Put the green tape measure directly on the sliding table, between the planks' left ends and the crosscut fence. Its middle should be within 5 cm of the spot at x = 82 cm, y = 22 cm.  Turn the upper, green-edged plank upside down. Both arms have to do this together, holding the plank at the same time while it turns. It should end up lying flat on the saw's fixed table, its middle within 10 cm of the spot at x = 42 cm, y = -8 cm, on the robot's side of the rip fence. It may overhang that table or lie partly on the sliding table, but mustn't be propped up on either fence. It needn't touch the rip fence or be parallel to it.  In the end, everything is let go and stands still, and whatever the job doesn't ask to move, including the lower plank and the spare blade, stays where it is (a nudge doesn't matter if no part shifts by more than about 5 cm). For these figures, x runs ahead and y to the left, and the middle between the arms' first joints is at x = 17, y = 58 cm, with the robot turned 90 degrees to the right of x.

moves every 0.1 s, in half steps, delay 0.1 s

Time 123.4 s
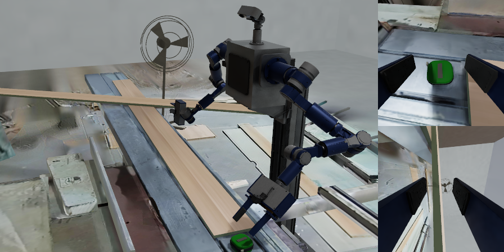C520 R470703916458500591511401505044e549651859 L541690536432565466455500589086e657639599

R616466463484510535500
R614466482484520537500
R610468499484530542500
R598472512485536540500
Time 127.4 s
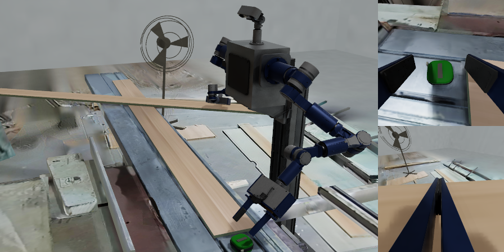C520 R557702938530535589595501468000e593648837 L541690536432565466455500589086e657639599

R498498499
hold
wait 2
R500508496
R500514493
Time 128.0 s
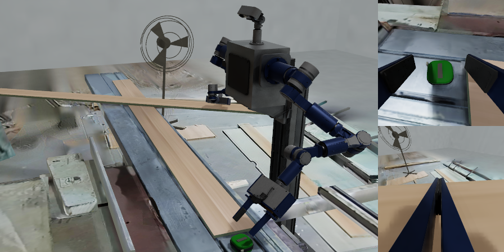C520 R557702937530535589595501468000e593648837 L541690536432565466455500589086e657639599

R491510476
R486506457497498501500
R484504453
R486502454497498501500
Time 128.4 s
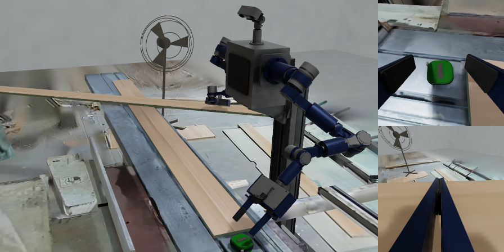C520 R556703931529535589595500469000e593649834 L541690536432565466455500589086e657639599

R483502455
R485504456498498499500
R483504455497496501500
R481502454e498512464
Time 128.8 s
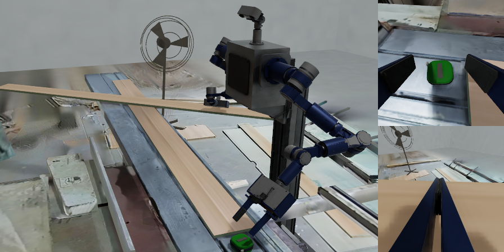C520 R552703922528536589595500470000e594651829 L541690536432565466455500589086e657639599

R481502454e495516462
R483504455497498501500
R480504455
R480504455497498501500
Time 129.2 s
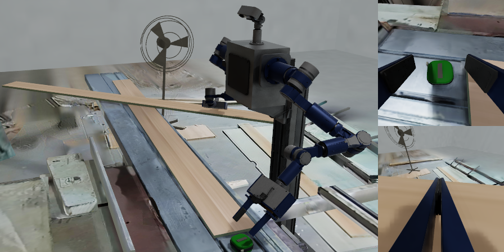C520 R548703912526537589596500472000e593653822 L541690536432565466455500589086e657639599

R479504457
R476504458497498501500
R475502457
R476502458496498500500
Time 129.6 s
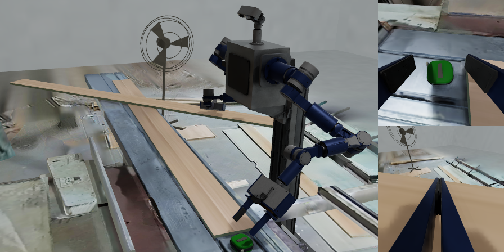C520 R544703903525538589596500473000e592655817 L541690536432565466455500589086e657639599

R474504458
R474504458497496501500e486512466
R473504460e486510466
R474504458
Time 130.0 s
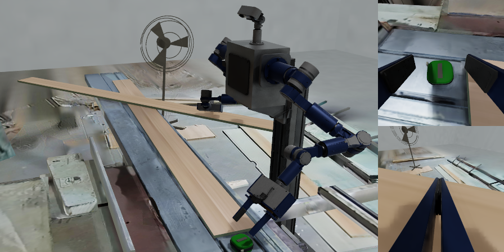C520 R538703895523540589597500475000e589657812 L541690536432565466455500589086e657639599

R471504459497498501500
R470504461
R473504467496498500500
R479504473
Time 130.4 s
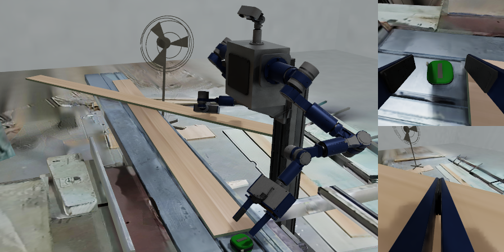C520 R532703887522541589597500476000e585660807 L541690536432565466455500589086e657639599

R488504481
R491502488
R494502494
R498506496
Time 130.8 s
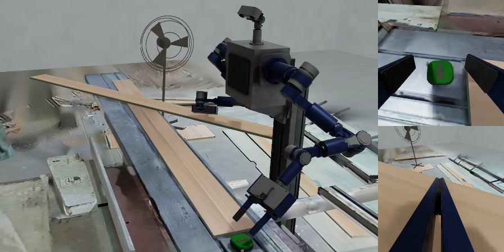C520 R530703883522541588597500476000e583661805 L541690536432565466455500589086e657639599

R499504497
hold
R499504497
R499504497
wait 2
R496504495
R492504490498498499500
R485502482
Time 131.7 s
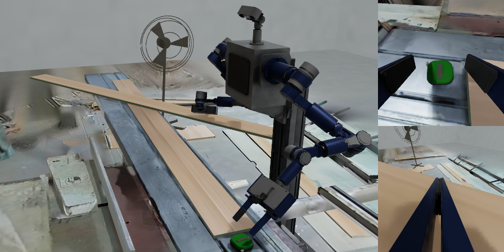C520 R529703883522541589597499476000e582661805 L541690536432565466455500589086e657639599

R479502476
R473502467497498501500
R469504463
R466504463497496501500
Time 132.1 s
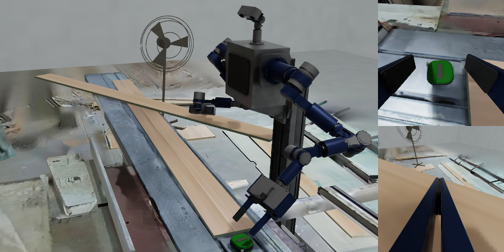C520 R524703877521541589597499478000e579662802 L541690536432565466455500589086e657639599

R464504462
R466502463496498500500
R465502465
R462504466497498501500
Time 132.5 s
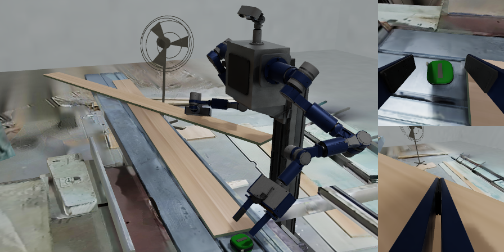C520 R517703870519543588598499479000e573664798 L541690536432565466455500589086e657639599

R462504466
R462504466496496500500
R462504466
R461502467
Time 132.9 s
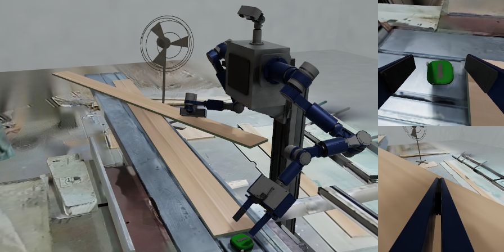C520 R509702863517544588598499481000e567666794 L541690536432565466455500589086e657639599

R461502467497498501500
R465504472
R473504479
R482504484497498501500
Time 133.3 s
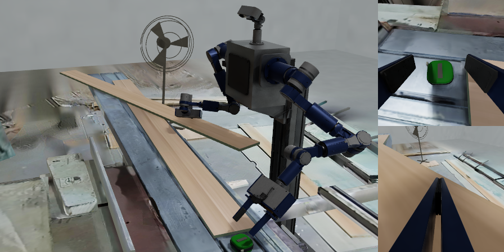C520 R502702857517544588598499482000e560667791 L541690536432565466455500589086e657639599

R487504490
R492498493
R498490496
R500482500
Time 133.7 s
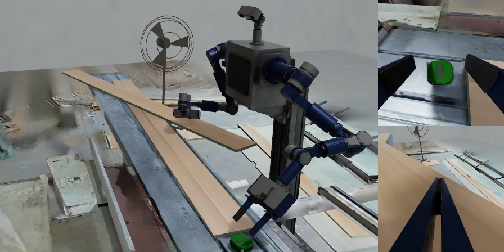C520 R500702855516546587599499483000e559667790 L541690536432565466455500589086e657639599

R501472505
R503468514
R503468518
R503482511
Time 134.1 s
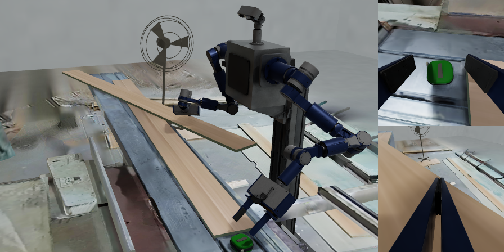C520 R499697856515547587599499484000e559667789 L541690536432565466455500589086e657639599

R502496504
hold
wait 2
R489494519501500503540
R476488539501502505540
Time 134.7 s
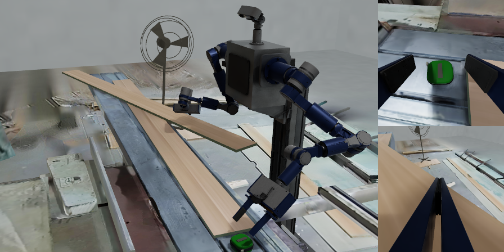C520 R499696858515547587599499484010e558667791 L541690536432565466455500589086e657639599

R459480568502504513529
R444472592503504518510
R444474597502500515500
R448480595499498513500
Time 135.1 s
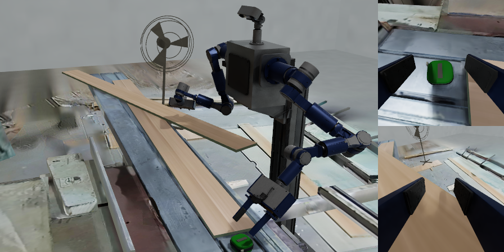C520 R490691874512548587598509482049e551670800 L541690536432565466455500589086e657639599

R463494585493486508500
R474506578488474500500
R492516560487470499500
R499520544487468502500
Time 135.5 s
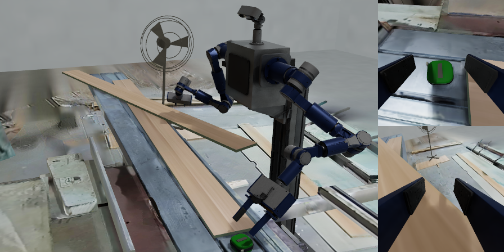C520 R482692891499554584599512494049e552670814 L541690536432565466455500589086e657639599

R498520538488470512500
R492516540489472522500
R491512539492476528500
R490510536493480531500
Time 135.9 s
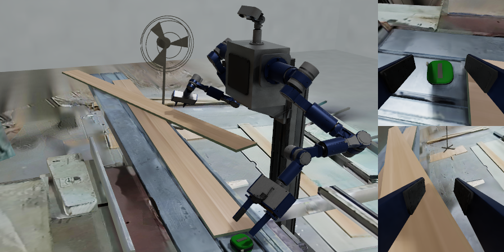C520 R481696900473559576596524515049e570664826 L541690536432565466455500589086e657639599

R488506535494482534500e583444552
R488504535493484535500e575442550
R487504534494484536500
R486504531493486538500
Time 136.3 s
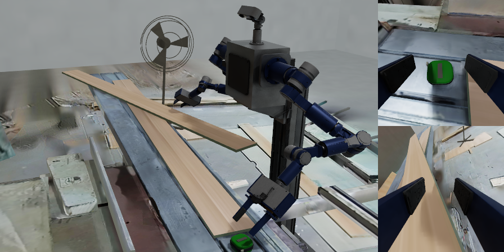C520 R477696908448552568583550525049e586654834 L541690536432565466455500589086e657639599

R486502531494486536500
R488504532494488536500
R487502529494488536500
R487502529494486536500
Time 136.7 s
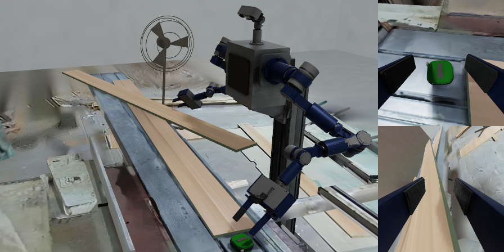C520 R474697914429536560562573529049e592648839 L541690536432565466455500589086e657639599

R484500530494486536500
R482500529494486536500
R483504525493486535500
R484506523489486533500
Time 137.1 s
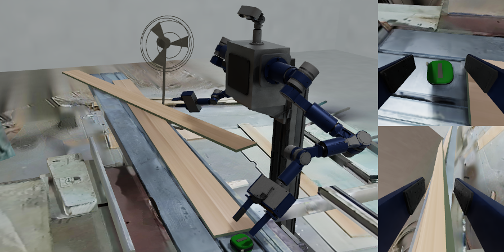C520 R471698921415517551536588530049e587646848 L541690536432565466455500589086e657639599

R483514516484488530500
R483522509479490527500
R485526502476492521500
R485528498474492517500
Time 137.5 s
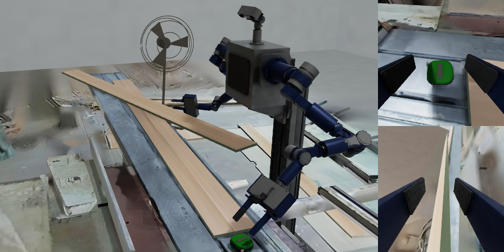C520 R468702924409504542513597518049e575649854 L541690536432565466455500589086e657639599

R489524496477494514500
R490520497482496510500
R492514498487496506500
R494508499493496503500
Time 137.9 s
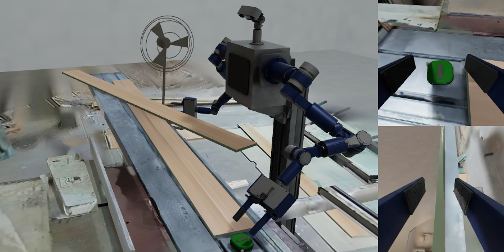C520 R466707923408502538503600502049e567651856 L541690536432565466455500589086e657639599

R498504499
hold
hold
hold
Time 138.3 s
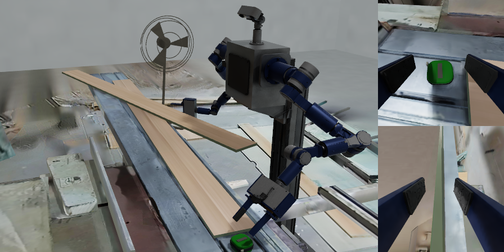C520 R466708923407502537502600500049e564652856 L541690536432565466455500589086e657639599

R484498488
R470496477
R469496474
R472500476
R480500486
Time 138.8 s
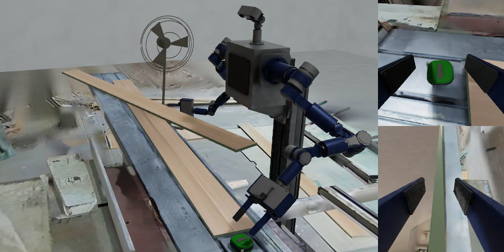C520 R460707918407502536502600501049e565652855 L541690536432565466455500589086e657639599

R489500491
R495500497
hold
hold
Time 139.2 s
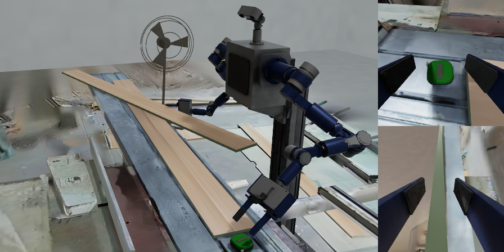C520 R458707917407502536502600500049e565653854 L541690536432565466455500589086e657639599

hold
R501500498500500500460
R500500500500500500460
R500500500500500500475
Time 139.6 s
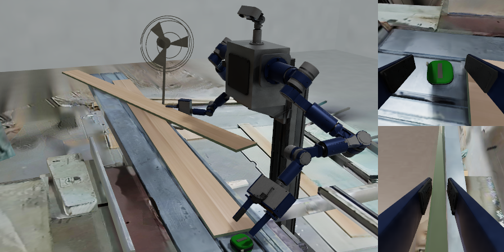C520 R458707917407502536502600500020e565653854 L541690536432565466455500589086e657639599

R500500500500500500485
R500500500500500500485
R500500500500500500485
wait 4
R500500496 L500500500500500500460
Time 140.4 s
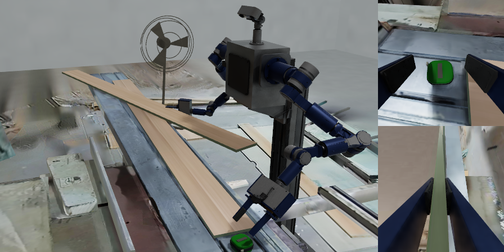C520 R458707917407501536502600500015e565653854 L541690536432565466455500589086e657639599

R501500494 L500500500500500500460
R502502489 L500500500500500500460
R500500484 L500500500500500500460
R502500478 L500500500500500500469
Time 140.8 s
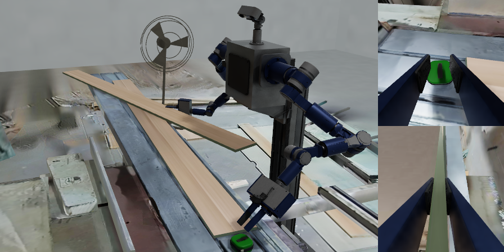C520 R457707916407501537501600500015e566653853 L541690536432565466455500589024e657639599

R504500474 L500500500500500500483
R504500470
R503502464
R502502462
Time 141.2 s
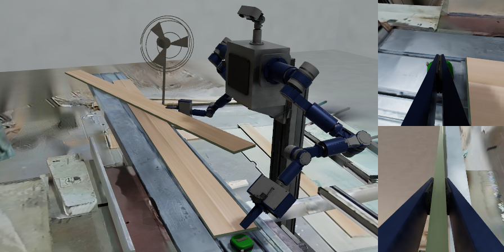C520 R458707911407501538501600500015e569654850 L541690536432565466455500589000e657639599

R504502463
R504502463
R504502463
R506500464500498500490
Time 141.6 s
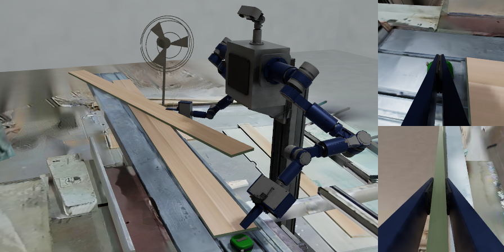C520 R459707903407501538501600500015e573655846 L541690536432565466455500589000e657639599

R507500462
R507502462 L504500509497504501500
R507502462 L507498516496508502500
R507500465500498500490 L511496525492512505500
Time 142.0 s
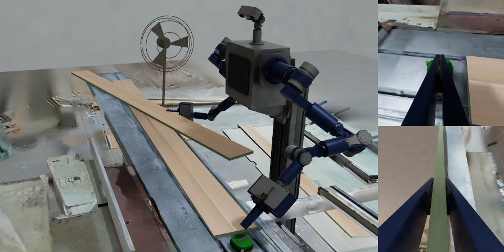C520 R460707895407501537501600500015e577655842 L542691537431565466457501590000e658638600

R508502463e515496490 L514494534490516505500
R508502463 L522494548489522507500
R508500463500498500490 L526492558486526508500
R510500464 L529494560484528507500
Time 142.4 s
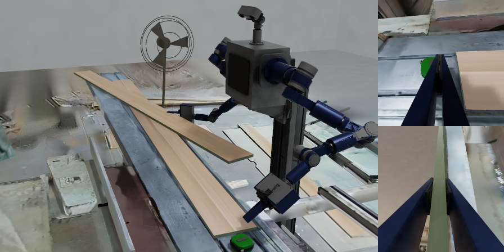C520 R461707888407501536501600500015e580655839 L545689546423558472470507595000e666629602

R510500464500498500490 L527494560483528509500
R510500464 L527494560483528509500
R512500465500498500490 L528494561484528507500
R513500463 L527494560484528507500
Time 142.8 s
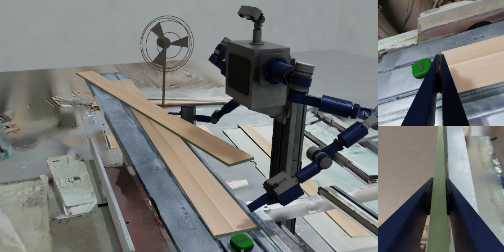C520 R464707880406501535501600500015e584655834 L550686559414548482490519598000e673611598

R511500462 L527492560483528509500
R510502464500498500490 L526492562483528509500
R512500465 L526492562483528509500
R512500465500496500490 L526492562483530509500
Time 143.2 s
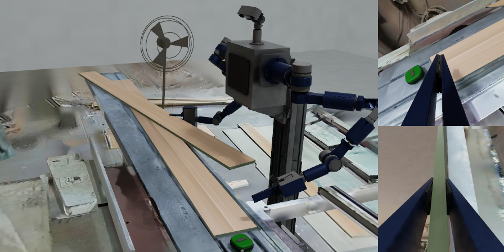C520 R466707873406501534501600500015e587655830 L556684572409541495509532594000e673601594

R512502465 L526492562484528507500
R512500465 L524494566481528508500
R511500462 L522494567481528508500
R511500462 L522494567481528508500
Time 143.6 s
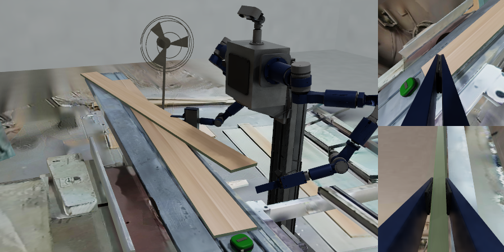C520 R468707865406501533501600500015e590654827 L561682586407536510527546585000e673597592

R512500465 L523494570481528508500
R512500465500498500490 L521496573481526508500
R512500465 L519498577481526508500
R512500465500496500490 L517500580480524506500
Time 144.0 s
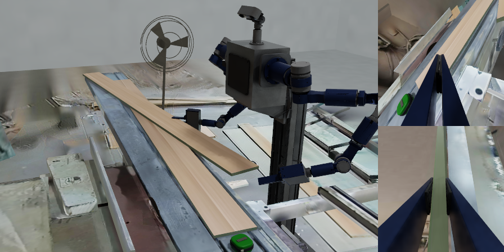C520 R471707858405501533501600500015e592653822 L565681601409533525541559570000e674596593

R511500462 L518500583477524507500
R512500465 L514502585477524507500
R512500465 L513504587478522505500
R512500465 L512506589478520505500
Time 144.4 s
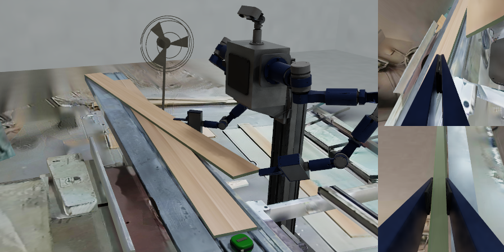C520 R473707851405501531501600500015e594652818 L569681620413533536548572550000e676596597

R513500463500498500490 L509510590478518505500
R513500463 L505512589478516505500
R512500465500498500490 L503512588478516505500
R510500464 L501512587477514503500
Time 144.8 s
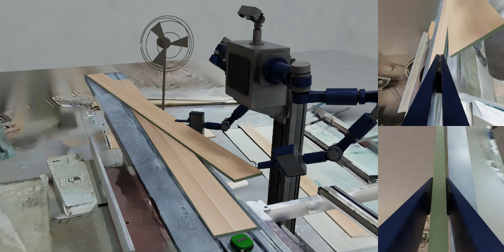C520 R476707843405501530501600500015e596651814 L571684640417537542551581529000e680599604

R512500465500496500490 L500514589477512503500
R513500463e509492494 L500514589479510504500
R513500463 L498514588479510504500
R512500465 L497514587478512505500
